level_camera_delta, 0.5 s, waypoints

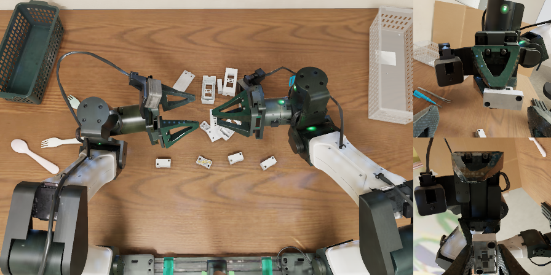R 28 650 273, -100 4 -7, 6 95 -29, 21. L -26 647 282, 99 -4 14, 12 -29 -95, 70. Camera 899, 1 94 33, 100 -1 0

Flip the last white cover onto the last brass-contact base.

R500500500501500500494 L532505485504511501501
